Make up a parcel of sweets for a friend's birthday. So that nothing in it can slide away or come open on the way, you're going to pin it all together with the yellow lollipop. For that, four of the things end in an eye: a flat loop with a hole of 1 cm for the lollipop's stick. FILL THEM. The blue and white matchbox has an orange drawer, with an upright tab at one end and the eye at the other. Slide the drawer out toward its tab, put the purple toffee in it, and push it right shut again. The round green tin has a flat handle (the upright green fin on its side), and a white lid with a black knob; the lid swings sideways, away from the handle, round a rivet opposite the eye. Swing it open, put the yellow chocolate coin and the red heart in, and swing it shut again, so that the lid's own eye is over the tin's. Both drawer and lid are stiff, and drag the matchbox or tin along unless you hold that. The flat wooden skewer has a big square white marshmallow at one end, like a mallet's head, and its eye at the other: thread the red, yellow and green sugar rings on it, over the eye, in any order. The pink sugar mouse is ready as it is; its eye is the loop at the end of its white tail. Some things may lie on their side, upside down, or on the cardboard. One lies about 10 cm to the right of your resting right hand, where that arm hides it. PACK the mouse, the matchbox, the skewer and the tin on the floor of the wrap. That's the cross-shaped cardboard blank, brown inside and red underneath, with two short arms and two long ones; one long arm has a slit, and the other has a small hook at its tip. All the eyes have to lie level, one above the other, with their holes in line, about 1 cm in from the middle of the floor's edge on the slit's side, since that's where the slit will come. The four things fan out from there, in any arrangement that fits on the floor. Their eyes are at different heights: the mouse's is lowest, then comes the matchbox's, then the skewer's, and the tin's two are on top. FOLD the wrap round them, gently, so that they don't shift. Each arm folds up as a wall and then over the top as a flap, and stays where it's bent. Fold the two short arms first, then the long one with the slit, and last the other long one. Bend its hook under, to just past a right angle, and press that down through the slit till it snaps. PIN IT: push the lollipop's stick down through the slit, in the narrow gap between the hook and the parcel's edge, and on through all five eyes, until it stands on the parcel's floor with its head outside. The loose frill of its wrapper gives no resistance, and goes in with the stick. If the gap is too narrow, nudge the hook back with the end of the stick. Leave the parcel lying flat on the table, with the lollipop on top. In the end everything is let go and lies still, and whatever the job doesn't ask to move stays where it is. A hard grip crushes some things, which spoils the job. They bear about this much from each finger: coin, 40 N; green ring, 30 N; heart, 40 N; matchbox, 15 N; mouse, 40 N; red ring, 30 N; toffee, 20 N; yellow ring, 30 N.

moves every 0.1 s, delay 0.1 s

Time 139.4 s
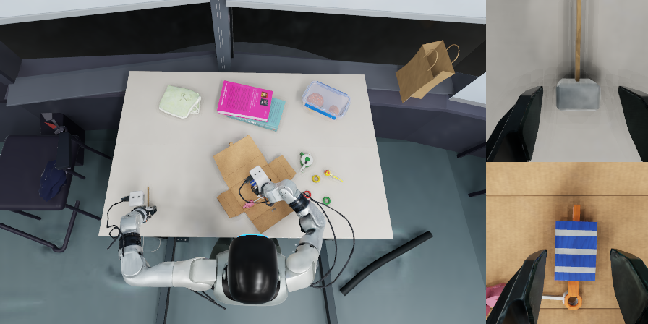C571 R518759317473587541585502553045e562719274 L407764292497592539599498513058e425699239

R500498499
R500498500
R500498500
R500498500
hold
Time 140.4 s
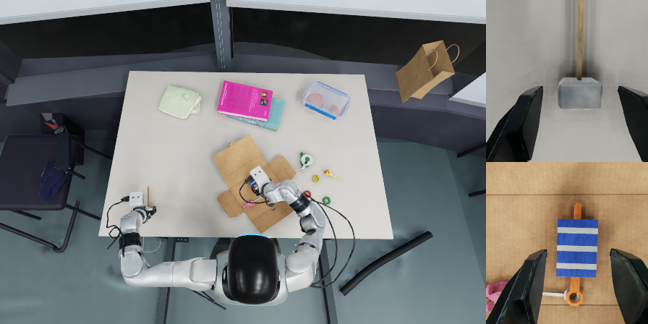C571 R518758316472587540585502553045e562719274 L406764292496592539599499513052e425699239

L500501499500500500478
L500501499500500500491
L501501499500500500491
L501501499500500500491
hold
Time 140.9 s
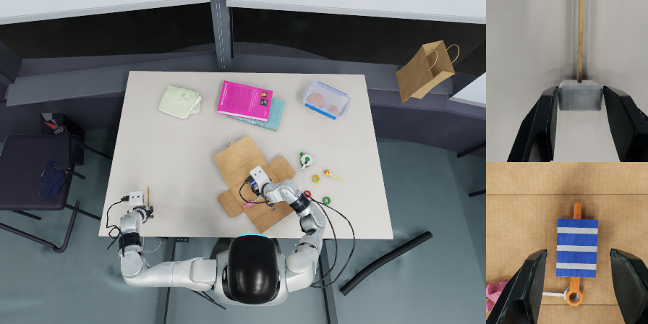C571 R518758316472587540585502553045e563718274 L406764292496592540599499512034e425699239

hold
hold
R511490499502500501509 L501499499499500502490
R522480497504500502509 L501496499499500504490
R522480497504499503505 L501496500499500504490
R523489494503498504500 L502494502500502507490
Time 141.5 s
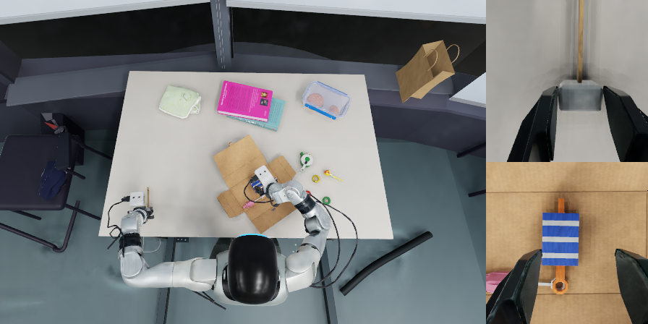C571 R523754317472586544585500553053e567717272 L406764291493592538599503512034e425698239

R530496494504498504500 L502493504500503511490
R537498496505499503500 L502491506501504513490
R536496498507498504500 L503492509502504514490
R536496499507498505500 L503494509502504515490
R537496499508499504500 L503495508501504515490
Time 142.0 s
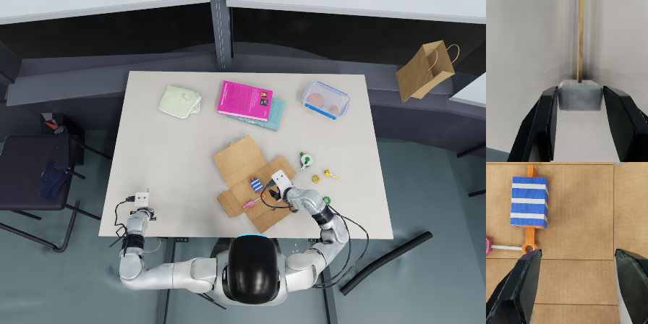C571 R538753313467582546584503555053e579714262 L406762290478591536598520508034e425696237

R535495500508498504500 L503497505501504514490
R536495500508498504500 L503499502500504514490
R537495501508498503500 L503499503501504514490
R538495501509499504500 L503500502500503515490
R541495501509499504500 L502501502501503515490
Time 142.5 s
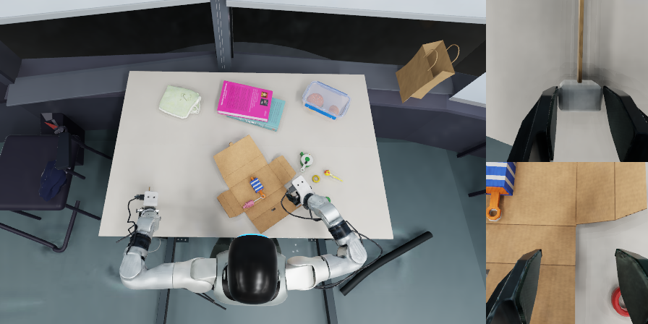C571 R553753310461577551582504556053e588708247 L407762291461584538591541503034e425696238

R541495502509499503500 L501501500500504515490
R528494504507499501500 L500502498499503510490
R522501503506500500500 L500500501500503509490
R519509501504500500500 L500500501501502509490
R521513499503500500500 L501500501501503510490
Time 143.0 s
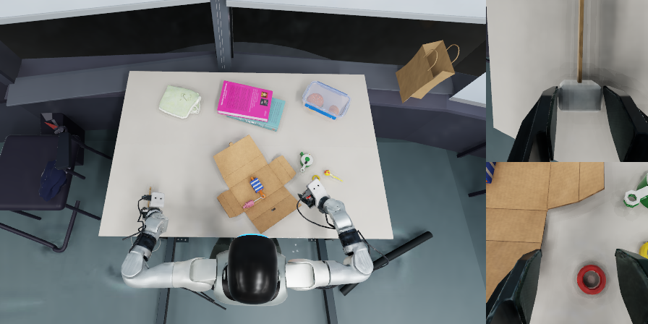C571 R565753309457570557582503558053e589706240 L407762291449576540583555500034e425700238

R518512499 L500499501500503509490
R516512497501500499500 L500498502500503508490
R514512496 L500499502500502506490
R510509496 L501499502501501504490
R508506497 L501499502501503510490
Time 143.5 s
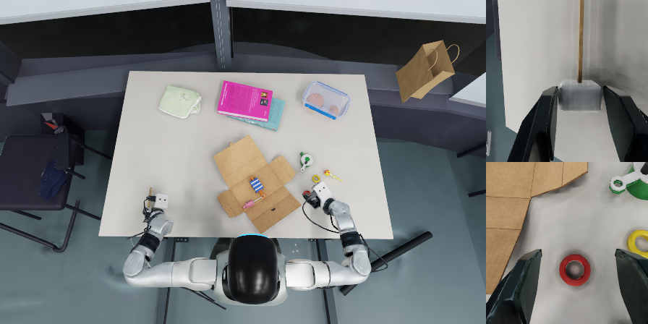C571 R570756309456567560581501558053e589708239 L407762291442571541577564498034e425703238

R505505497 L501499502502505517490
R505505497 L502500502502506522490
R505504497 L501499502501506524490
R505504497 L501500502501505516490
R504503497 L500501501500503509490
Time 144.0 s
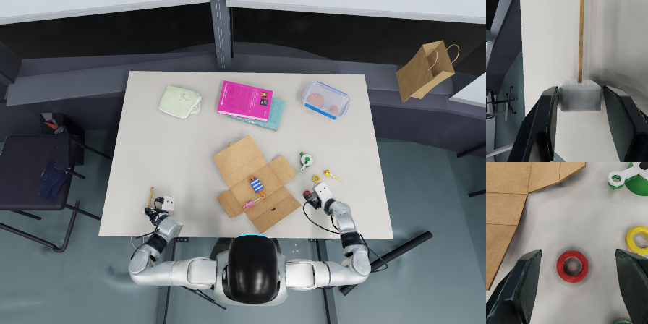C571 R571757309456567560581501558053e589709239 L408763291430555545560580496034e426711239

R502501499 L500502501500502503490
L501504502
L502504502
L502504502
L503504501
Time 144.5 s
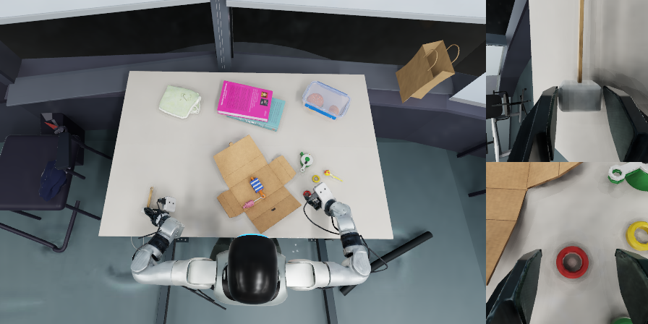C571 R571758309457568559581501558053e589709239 L407763291427550546554584495034e427713239

L504504501
L504504500
L504504500
L504503501
L503503500
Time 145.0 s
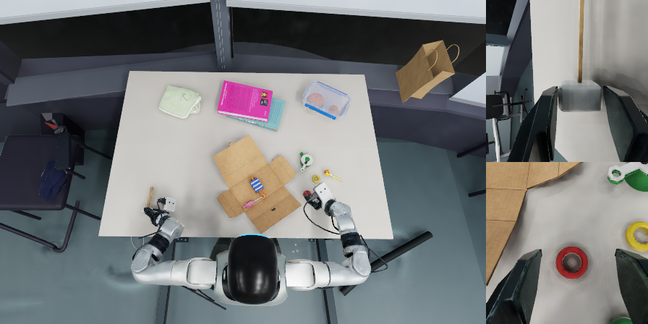C571 R572758309457568560581501558053e589709239 L407763292426549547553584495034e427713239

L503503500
L503503500
R499510500 L502502500500500499521
R498520500 L501501500500500499521
R497529500 L505497497500500500515
R497532499 L510496494
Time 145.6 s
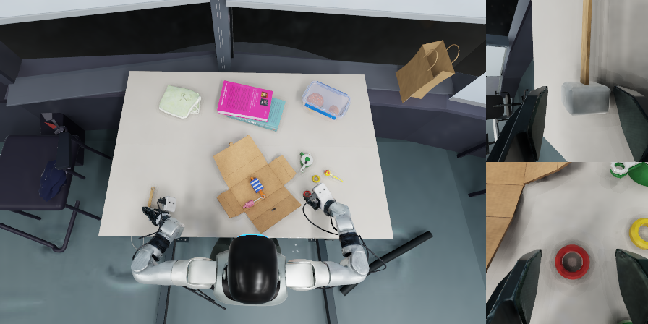C571 R571761309457568560582501558053e588711239 L407763292426548547553585496051e427713239

R498521499 L514494492
R499511499 L513492491
R499503499 L507487495501501493500
R498501500 L501482500502501487500
R497501500 L498480506504502481500
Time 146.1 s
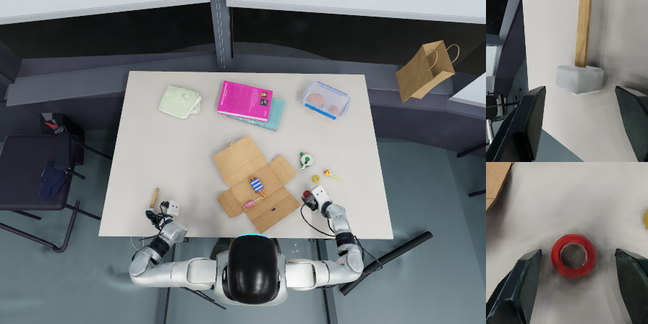C571 R572768309458568560582500557053e587715240 L411762287430555546558581492053e426710237

R497501500 L501481511507501480500
R497501500 L502483515508501486500
R498501500 L503484519510501486500
L500487516508501484500
L496489512506502482500
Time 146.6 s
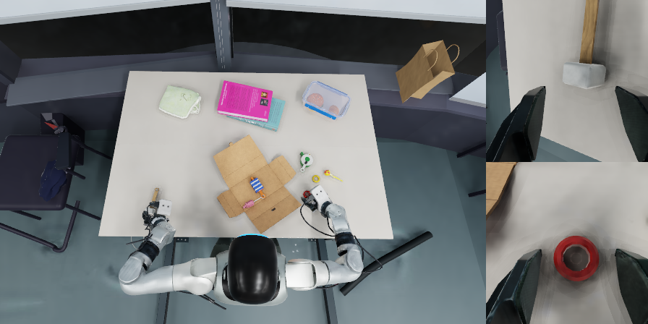C571 R571768309457568560582501558053e587716240 L412759286448571547578562493053e425696233

L494487514507502483500
L493489511506502483500
L493491509505502483500
L492492508505501482500
L492493507505501482500
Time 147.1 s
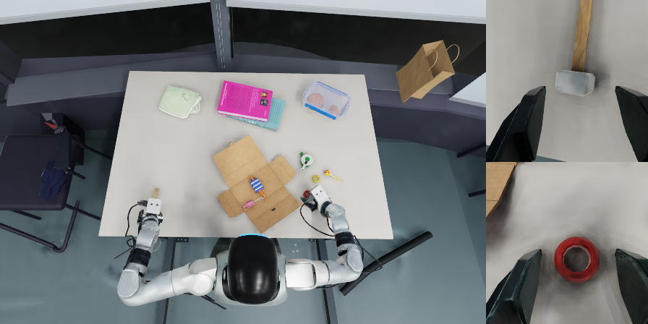C571 R571768309457568560581501558053e587716240 L412758289473582551593535493053e426696227

L492494505505501482500
L492494505504501482500
L492494505504500482500
L492495504503500482500
L493497503503500488500
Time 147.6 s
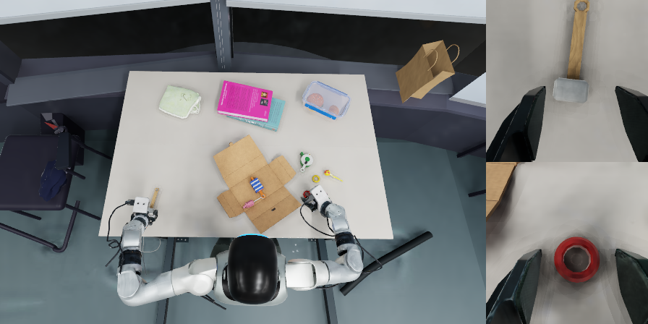C571 R571768309457568560581501558053e587716240 L410757290499584555599507491053e426697227

L494497502502499495500
L497497502
L497496503
L497496503
L497496504
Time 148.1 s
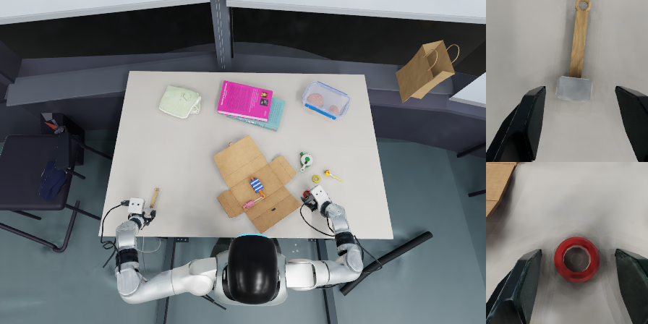C571 R571768309457568560581501558053e587716240 L409757290506583555600499491053e426697228

L497497503
L498498502
L499498502
hold
hold
